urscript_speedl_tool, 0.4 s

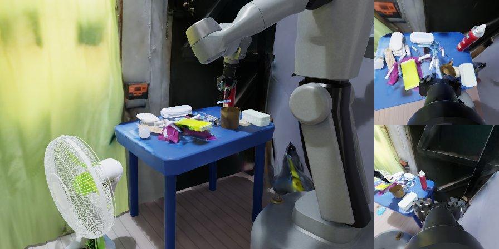R 552 229 1545, -68 59 44, 52 -3 85, 101. L 165 310 1315, -10 94 31, 88 -6 48, 25. Camera 448, 0 31 95, 100 -1 0

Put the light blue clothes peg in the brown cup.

speedl(in_tool([0.000, 0.000, 0.000, 0.00, 0.00, 0.00]), a=5) # right
rq_move(0) # right
speedl(in_tool([0.015, 0.032, -0.015, 0.13, -0.13, -0.14]), a=5) # left
rq_move(255) # left
